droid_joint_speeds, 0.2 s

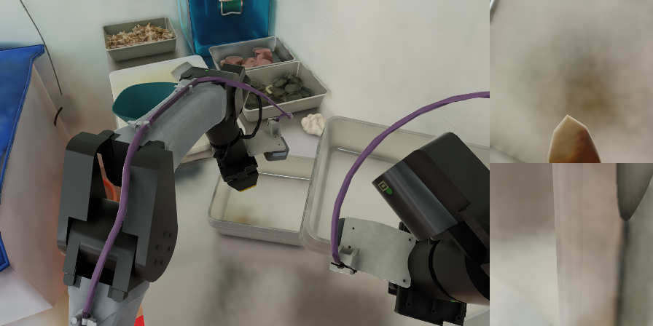R joints 35 65 67 -72 17 -42, 216 -139 212, 44 -5 -90, 86 -26 44, 12. L joints -16 134 122 -67 13 56, 472 57 90, 13 -26 -96, -96 -29 -5, 21. Camera 20 52 595, 70 1 -71, 1 -100 0

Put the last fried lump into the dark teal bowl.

[0.05, 0.33, 0.20, 0.08, -0.01, -0.02, 1.00, 0.37, -0.41, -0.38, 0.59, -0.04, -0.78, 0.82]
